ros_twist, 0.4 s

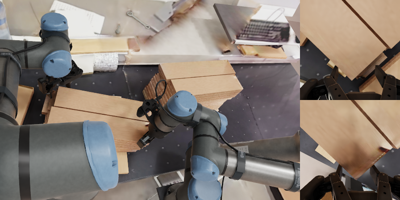R 231 -163 159, 7 4 -100, 49 -87 0, 58. L 477 127 158, -12 -7 -99, -49 87 0, 74. Camera -100 216 1007, 47 -41 -78, -27 -91 32

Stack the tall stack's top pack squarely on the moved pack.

right_twist: {linear: {x: 0.028, y: -0.014, z: -0.001}, angular: {x: 0.01, y: 0.00, z: 0.19}}
right_gripper: {position: 0.058}
left_twist: {linear: {x: -0.028, y: 0.027, z: 0.000}, angular: {x: 0.00, y: 0.00, z: 0.18}}
left_gripper: {position: 0.074}
